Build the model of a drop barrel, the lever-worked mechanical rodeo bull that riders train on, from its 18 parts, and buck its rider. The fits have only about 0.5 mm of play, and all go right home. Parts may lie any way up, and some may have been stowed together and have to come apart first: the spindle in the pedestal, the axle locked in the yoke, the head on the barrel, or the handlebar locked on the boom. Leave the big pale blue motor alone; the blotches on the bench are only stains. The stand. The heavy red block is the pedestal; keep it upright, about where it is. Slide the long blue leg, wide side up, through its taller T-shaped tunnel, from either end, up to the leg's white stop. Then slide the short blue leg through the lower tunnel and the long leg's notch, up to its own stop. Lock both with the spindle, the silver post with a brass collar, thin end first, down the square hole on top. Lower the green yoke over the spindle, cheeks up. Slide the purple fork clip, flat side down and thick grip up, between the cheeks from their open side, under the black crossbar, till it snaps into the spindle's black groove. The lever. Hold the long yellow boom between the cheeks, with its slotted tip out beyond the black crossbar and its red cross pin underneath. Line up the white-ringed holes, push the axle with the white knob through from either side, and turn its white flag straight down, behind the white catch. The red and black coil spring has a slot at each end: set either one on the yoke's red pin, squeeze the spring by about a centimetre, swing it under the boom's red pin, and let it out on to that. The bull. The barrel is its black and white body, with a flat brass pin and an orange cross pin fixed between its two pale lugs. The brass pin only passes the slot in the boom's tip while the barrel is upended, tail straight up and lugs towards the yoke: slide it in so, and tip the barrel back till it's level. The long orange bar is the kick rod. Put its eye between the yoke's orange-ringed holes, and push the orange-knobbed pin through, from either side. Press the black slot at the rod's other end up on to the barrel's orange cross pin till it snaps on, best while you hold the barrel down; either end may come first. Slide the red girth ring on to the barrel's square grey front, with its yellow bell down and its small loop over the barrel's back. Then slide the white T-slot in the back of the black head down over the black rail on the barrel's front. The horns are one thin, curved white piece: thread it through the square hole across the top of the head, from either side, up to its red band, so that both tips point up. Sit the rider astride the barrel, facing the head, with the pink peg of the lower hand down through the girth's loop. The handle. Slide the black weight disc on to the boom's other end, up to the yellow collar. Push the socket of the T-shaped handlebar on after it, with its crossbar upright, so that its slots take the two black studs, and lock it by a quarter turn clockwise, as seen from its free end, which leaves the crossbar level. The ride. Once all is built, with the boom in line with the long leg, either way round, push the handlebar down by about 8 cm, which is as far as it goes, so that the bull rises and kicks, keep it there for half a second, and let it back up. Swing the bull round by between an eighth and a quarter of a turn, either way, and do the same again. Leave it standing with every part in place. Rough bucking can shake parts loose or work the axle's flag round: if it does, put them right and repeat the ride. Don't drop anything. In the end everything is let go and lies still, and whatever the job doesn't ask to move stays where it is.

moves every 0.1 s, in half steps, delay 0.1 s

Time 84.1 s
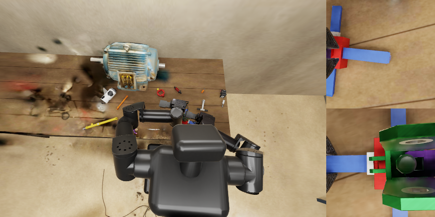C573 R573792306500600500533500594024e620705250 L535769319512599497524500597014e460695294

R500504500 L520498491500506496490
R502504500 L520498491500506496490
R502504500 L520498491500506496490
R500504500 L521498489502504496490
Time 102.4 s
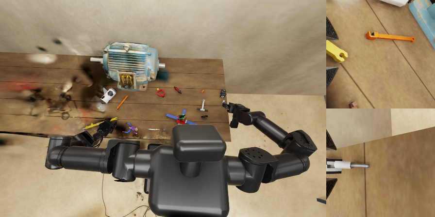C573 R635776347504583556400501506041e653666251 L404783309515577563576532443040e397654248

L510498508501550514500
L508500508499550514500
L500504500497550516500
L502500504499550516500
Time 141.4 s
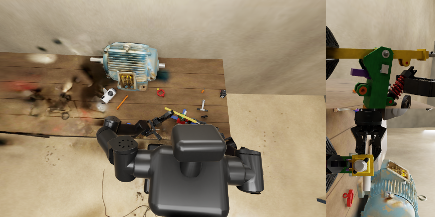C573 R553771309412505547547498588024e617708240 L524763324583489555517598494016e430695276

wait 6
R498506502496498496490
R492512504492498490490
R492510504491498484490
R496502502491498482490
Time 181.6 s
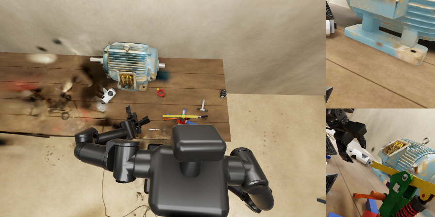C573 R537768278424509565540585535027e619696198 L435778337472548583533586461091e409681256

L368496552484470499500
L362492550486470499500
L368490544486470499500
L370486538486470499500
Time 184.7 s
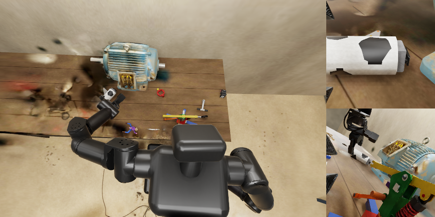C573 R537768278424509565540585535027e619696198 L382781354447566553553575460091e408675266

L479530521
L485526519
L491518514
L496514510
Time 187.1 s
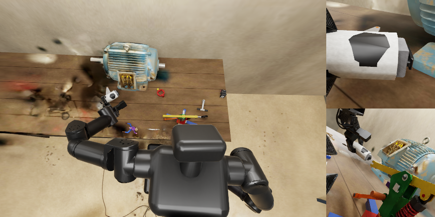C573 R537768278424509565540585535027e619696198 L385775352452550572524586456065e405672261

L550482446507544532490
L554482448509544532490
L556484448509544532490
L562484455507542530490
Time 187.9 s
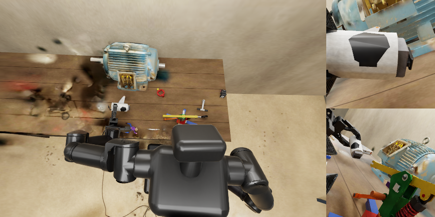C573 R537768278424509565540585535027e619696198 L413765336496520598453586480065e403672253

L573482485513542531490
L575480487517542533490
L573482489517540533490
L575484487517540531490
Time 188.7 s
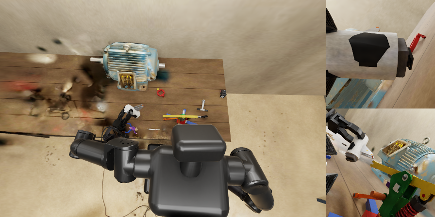C573 R537768278424509565540585535027e619696198 L442758329546507588424555535065e406678257

L571488483523542531490
L569490485523542529490
L569490485525542527490
L567492485527542527490
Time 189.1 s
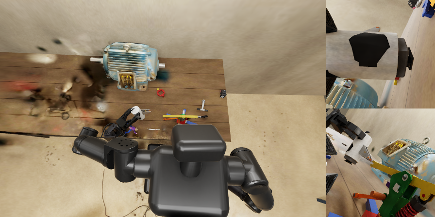C573 R537768278424509565540585535027e619696198 L459755324572507569432528568065e409679262

L569496483527542527490
L565498487525540523490e509502520
L558498491525536521490e505500516
L540496504515516513490
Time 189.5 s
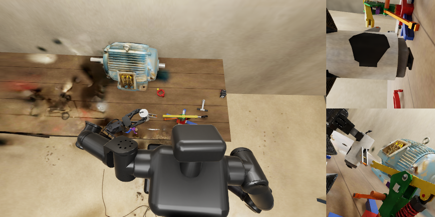C573 R537768278424509565540585535027e619696198 L473755319587510548451507587065e411680267

L532496507506504502490
L526492505
L518496503
L508496502e492496490
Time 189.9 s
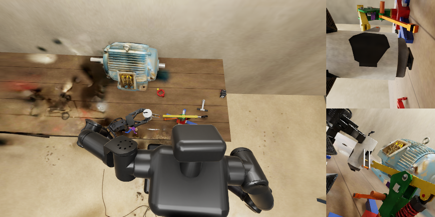C573 R537768278424509565540585535027e619696198 L478755319589511545455501589065e412680268

L504496504e492496490
L496496502
hold
hold
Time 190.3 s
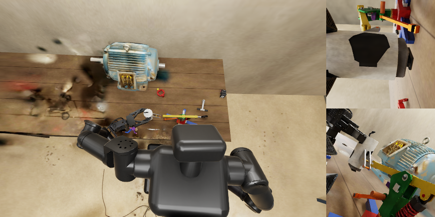C573 R537768278424509565540585535027e619696198 L479755319589511545455501589065e412680267

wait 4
L510496500498498498490
L522492501498498494490
L516492501498500494490
L508496502
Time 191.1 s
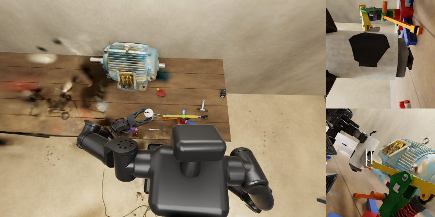C573 R537768278424509565540585535027e619696198 L482754320589509545454503589065e411680267

hold
hold
hold
L506498500
L510498500
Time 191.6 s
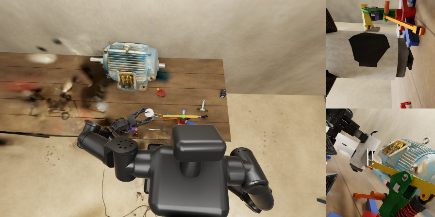C573 R537768278424509565540585535027e619696198 L482754320589509545454504589065e412681267

L512498499
L514500499
L508500500
L504498500
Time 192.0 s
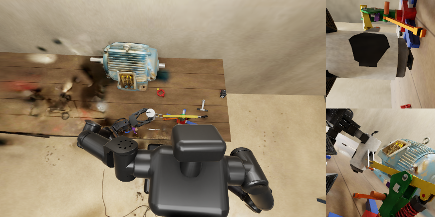C573 R537768278424509565540585535027e619696198 L484754319589509545454504589065e412680268

hold
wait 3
L512498501502500500490
L524498501
L526496501
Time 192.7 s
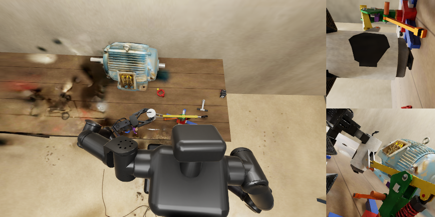C573 R537768278424509565540585535027e619696198 L486754319589509545454503589065e412680268

L522494501
L510496500
hold
hold
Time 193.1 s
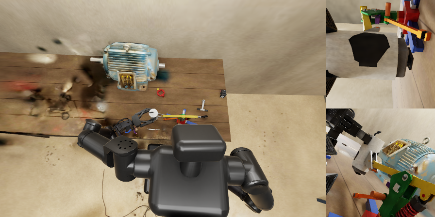C573 R537768278424509565540585535027e619696198 L489753319589509545454503589065e412680269

hold
L504500500
L510500500
L514500501
L518498501
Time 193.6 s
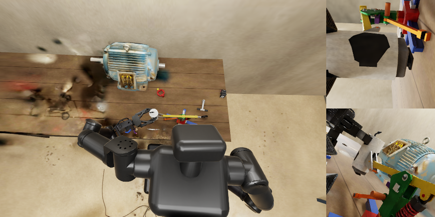C573 R537768278424509565540585535027e619696198 L490753319589509545454503589065e412680269

L512498501
L506498500
hold
hold
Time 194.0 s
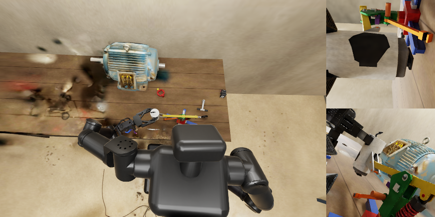C573 R537768278424509565540585535027e619696198 L492753319589509545454503589065e412680269

L508500500500502498490
L512500501
L514500501
L514500499500502500490
L510498498
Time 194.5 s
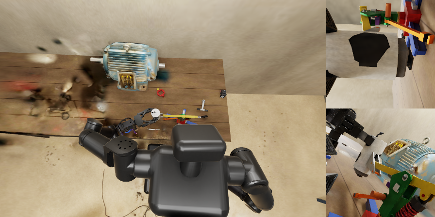C573 R537768278424509565540585535027e619696198 L494753319589508545455503589065e413681270

L504498500
hold
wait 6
L504498498502502504490
L506496498502502508490
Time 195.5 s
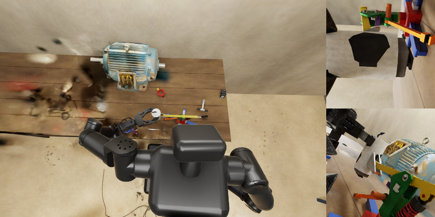C573 R537768278424509565540585535027e619696198 L495753319589509544456502590065e412679270

L510490500501500518490
L514486501503500528490
L514480501503502530490
L514478501503500528490
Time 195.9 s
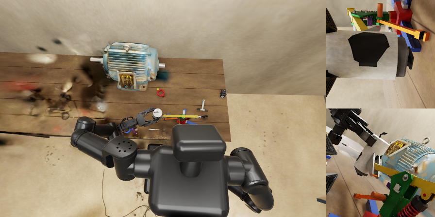C573 R537768278424509565540585535027e619696198 L497752319587522544456494590065e407671269

L514480501503500528490
L514482501503500528490
L514482501503498528490
L514484503503498528490
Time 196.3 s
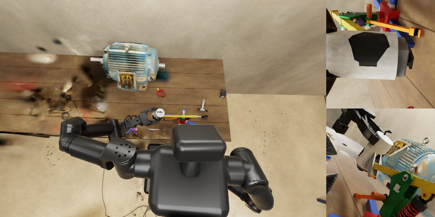C573 R537768278424509565540585535027e619696198 L500750319580541544459484590064e401660264

L516484503503500526490
L518486505505500526490
L518488505505498528490
L518488503503498528490
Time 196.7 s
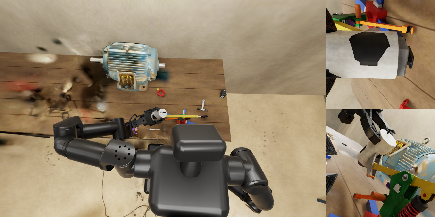C573 R537768278424509565540585535027e619696198 L504750318570556544464474590064e400656264

L522488503503500526490
L522490505505500526490
L524494505505500528490
L526496503505502530490
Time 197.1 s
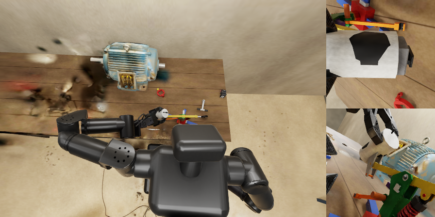C573 R537768278424509565540585535027e619696198 L507749318553571546470465589064e405657274

L528498503505502530490
L528500503503502530490
L528502503503502528490
L526502507505502526490
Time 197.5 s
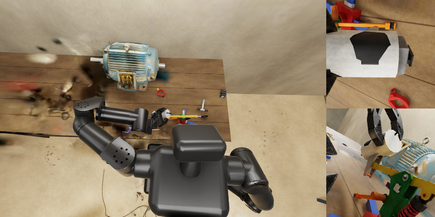C573 R537768278424509565540585535027e619696198 L511749318536580547479457588064e419661292

L524506503503502526490
L524508503503502526490
L524510503503500528490
L522512501503500528490
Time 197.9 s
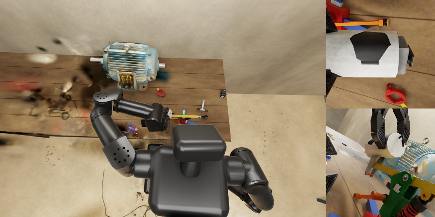C573 R537768278424509565540585535027e619696198 L514750318522585549488453587064e435665303

L524514503503502530490
L520516501503500534490
L518514503503500532490
L516514505503502526490
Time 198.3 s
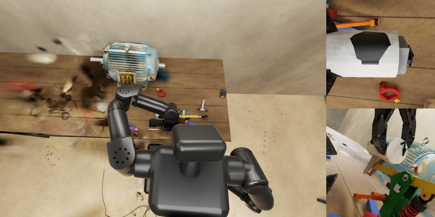C573 R537768278424509565540585535027e619696198 L518753317502587550498450587064e456666312

L510508504503502516490
L506506502502500510490e546480510
L502504502500498506490e526482507
L500498506
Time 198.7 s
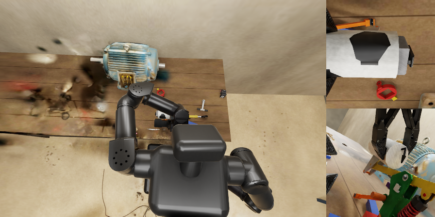C573 R537768278424509565540585535027e619696198 L520755317493586550505450586064e468664314

hold
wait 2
R498500502504496496510
R496500506506494490510
R493502514517490479508
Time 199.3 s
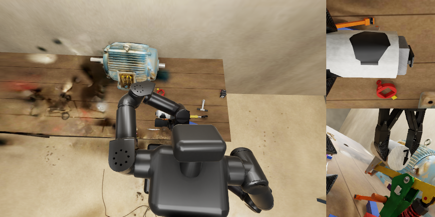C573 R536768278423510563542583537034e620696199 L520755318492586550505450586064e469663314

R489498518525486471500
R487498523530484465500
R485498525532482461500
R485498525534482463500
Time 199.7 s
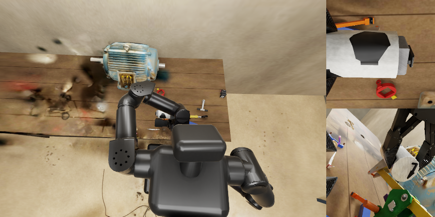C573 R534769281420517557553564556037e622697202 L520755318492586550505450586064e469663314

R485500523534482463500
R485502523534482463500
R485502523534482463500
R487504521536482462500e505502512
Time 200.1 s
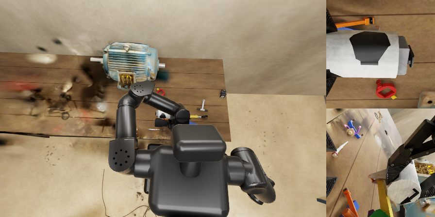C573 R530770285419526552558531575037e625697207 L520755318492586550505450586064e469663314

R485504521536482464500e504502510
R489504526534484465500
R489504524536484464500
R489506522536482464500
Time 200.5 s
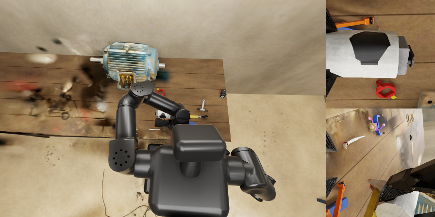C573 R527772288421536549551494586037e626698210 L520755318492586550505450586064e469663314

R487508519536482466500
R489506522536484466500
R489506518536484464500
R489506518536482464500
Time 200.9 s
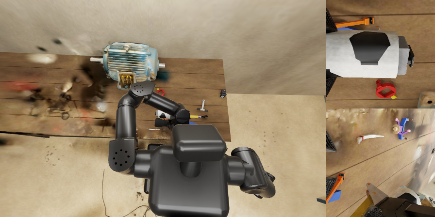C573 R525775292426545550533459585037e627698213 L520755318492586550505450586064e469663314

R489506518536482466500
R493506522536484466500
R493506522536484466500
R495508524534484465500
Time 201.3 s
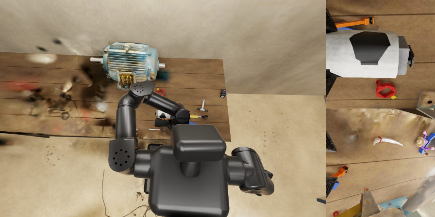C573 R525777296433551554507432573037e626700216 L520755318492586550505450586064e469663314

R499512526534484463500
R501514532534486463500
R501516534534488463500
R499516534532490461500
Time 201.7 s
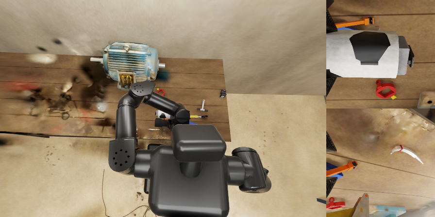C573 R525780302441554560478418552037e624702218 L520755318492586550505450586064e469663314

R497514530530492461500
R491506524525494471500
R489502518519496477500
R491500512513498485500
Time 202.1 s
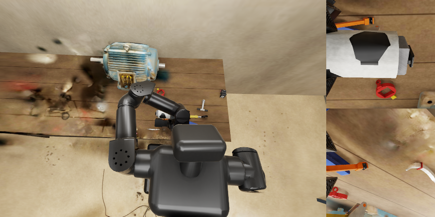C573 R525782308452554569454417533037e618706220 L520755318492586550505450586064e469663314

R494498506508500490500e482508495
R500502504504500494500
R500502500
hold
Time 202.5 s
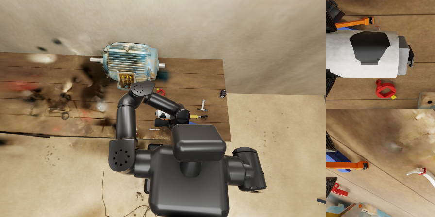C573 R524782309454554571449419528037e615707220 L520755318492586550505450586064e469663314

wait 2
R491508516500500504500
R479516529500498508500
R480516535
R487516531
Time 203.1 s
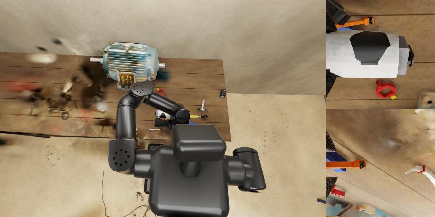C573 R521784312452552570451417528037e613709222 L520755318492586550505450586064e469663314

R489512522
R491508516
R496504510500500502463
R500500506500500502463
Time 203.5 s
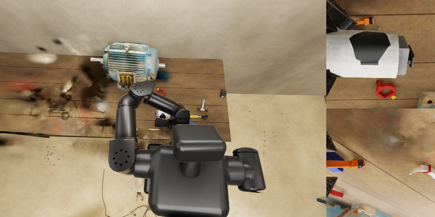C573 R519787315452552571452417528032e610711225 L520755318492586550505450586064e469663314

R502500504500500500472
R502500502500500500489
R502502500500500498489
R502502502500500498489
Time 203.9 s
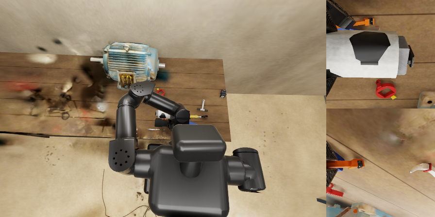C573 R519786316452552571452417528011e610711225 L520755318492586550505450586064e469663314

hold
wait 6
R496492502501502514490
R492482502503502526490
R494480500503500528490
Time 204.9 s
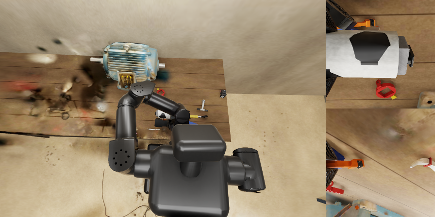C573 R517785316448546572460412528011e610711225 L520755318492586550505450586064e469663314

R494480500503500528490
R496480500501500528490
R498480500501500528490
R498480500503500528490
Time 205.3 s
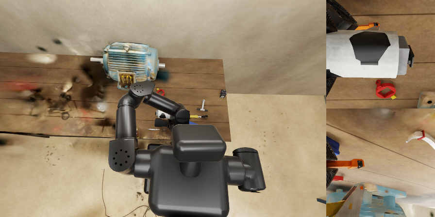C573 R516781316440535572478406527011e611710225 L520755318492586550505450586064e469663314

R498480500503500528490
R500488500501500516490
hold
hold
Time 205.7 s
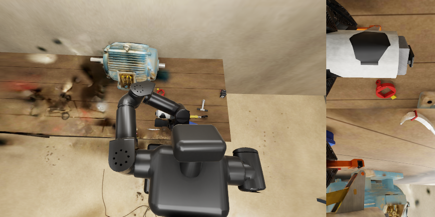C573 R516778316435525572492404526011e611710226 L520755318492586550505450586064e469663314

hold
R500496500500500506490
R500490500501500512490
R500490500501500514490
R500490500501500514490
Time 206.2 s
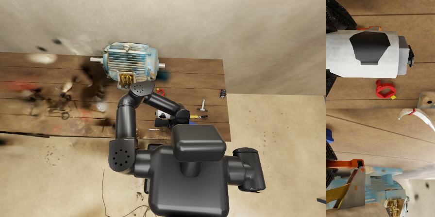C573 R516776316434520572498403525011e611710226 L520755318492586550505450586064e469663314

R500490500501500514490
R500490500501500514490
R500494502502500508490
hold
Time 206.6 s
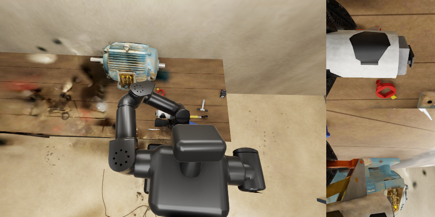C573 R516774316433513573507403524011e610711227 L520755318492586551505450586064e469663314

hold
hold
hold
R500498500500500500527 L500502498500500500528
R500498500500500500527 L500500498500500500528
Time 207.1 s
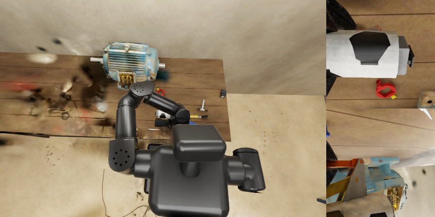C573 R516774316433513573507403524014e610711227 L520755318492586551505450586065e469663314

R500498500500500500523 L500500500500500500525
R500496500500500500509 L502500500500500500512
hold
hold
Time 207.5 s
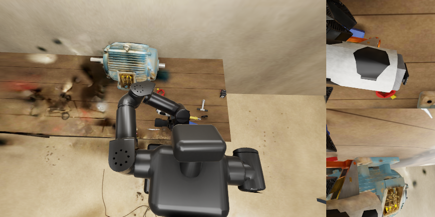C573 R516774317433513573507403524036e610711227 L520755318492586551505450586091e469663314

hold
hold
R504500492
R511498486
R523496473
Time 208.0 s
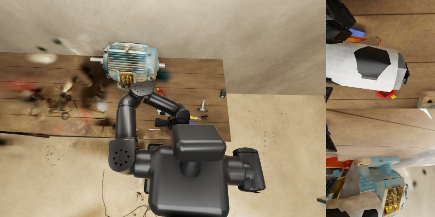C573 R516774316433513573507403525036e612710226 L520755318492586551505450586091e470663314

R536494462
R559498437498494494500 L500494494
R576500417499490486500 L500488492
R599502428499488476523 L503470484
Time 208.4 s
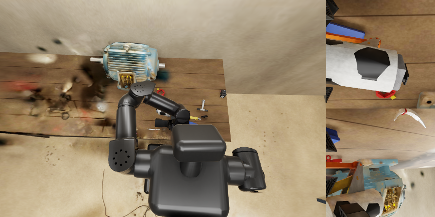C573 R526773306431516571504403525036e620705222 L520754317492586550505450586091e470662315

R610502449499488472523 L505456476
R625502487501488468518 L519458487500488492500e514454511
R626504510499488466507 L530464501499474486500e510456510
R625500529500488464500 L533470525501464484500
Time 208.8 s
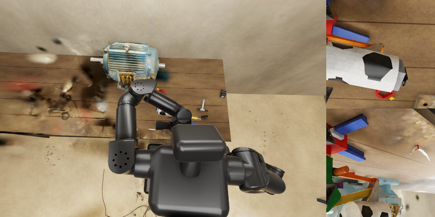C573 R549774299431531565481405525058e638690220 L522747313491587548497451587091e471657316

R623500533502488464500 L538480538499456480500
R620500545502490462500 L532490547499452478500
R620502549502492460500 L526496549499452478500e486492501
R616498559504492462500 L514506553499450480500e484494501
